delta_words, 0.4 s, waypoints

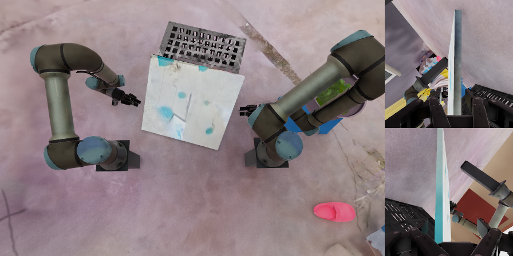R 287 1210 423, -96 26 3, -22 -75 -62, 88. L -375 1310 517, 91 15 -39, 16 74 66, 46. Camera 1465, 0 97 25, 100 0 0

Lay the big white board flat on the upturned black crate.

R left 1 down 4 near 1 tipaway 1 ccw 1 L right 2 down 5 cw 1 close 1
